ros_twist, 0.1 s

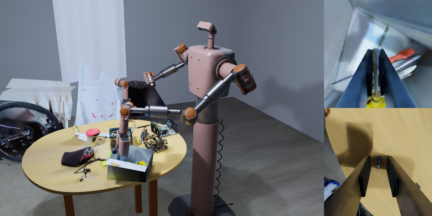R 490 -366 12, 0 1 -100, 49 87 0, 23. L 683 318 63, 12 -1 -99, -3 -100 0, 6. Camera 950 1673 872, -32 -88 -34, -94 35 0

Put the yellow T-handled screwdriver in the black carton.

right_twist: {linear: {x: 0.004, y: 0.001, z: 0.022}, angular: {x: 0.00, y: 0.00, z: 0.00}}
right_gripper: {position: 0.019}
left_twist: {linear: {x: 0.001, y: -0.009, z: 0.005}, angular: {x: -0.05, y: 0.03, z: 0.00}}
left_gripper: {position: 0.000}
